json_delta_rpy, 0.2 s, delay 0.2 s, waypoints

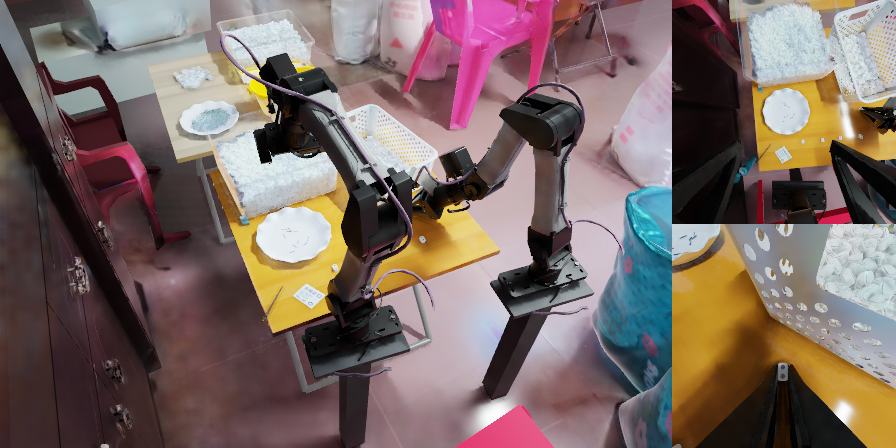R 328 -49 13, 48 58 -66, 76 -65 -2, 9. L 274 275 319, 47 1 -88, -1 -100 -1, 90. Camera -559 448 991, 66 -21 -72, -31 -95 -1

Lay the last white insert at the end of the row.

{"right": {"position": {"x": 3.7, "y": 2.6, "z": 4.9}, "rotation": {"roll": 0.7, "pitch": -1.1, "yaw": 0.4}, "grip": 0.07}, "left": {"position": {"x": 0.0, "y": 0.0, "z": 0.1}}}
